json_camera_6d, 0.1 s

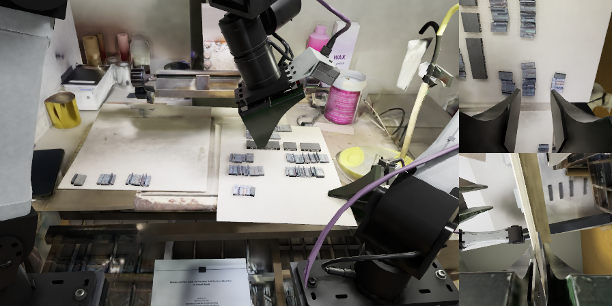R 187 75 611, -92 -15 36, 2 90 43, 8. L 56 -32 588, 40 76 51, 1 55 -83, 36. Camera 416, 4 -80 -60
{"right": {"position": [0.187, 0.075, 0.611], "rotation": [0.387, -0.408, 0.827, 0.021, 0.901, 0.434], "gripper": 0.008}, "left": {"position": [0.056, -0.032, 0.588], "rotation": [0.914, -0.344, -0.213, 0.014, 0.553, -0.833], "gripper": 0.036}}

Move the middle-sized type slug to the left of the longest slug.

{"right": {"position": [0.183, 0.101, 0.564], "rotation": [0.217, -0.357, 0.908, 0.036, 0.933, 0.358], "gripper": 0.000}, "left": {"position": [0.085, -0.038, 0.607], "rotation": [0.895, -0.383, -0.229, 0.045, 0.589, -0.807], "gripper": 0.034}}
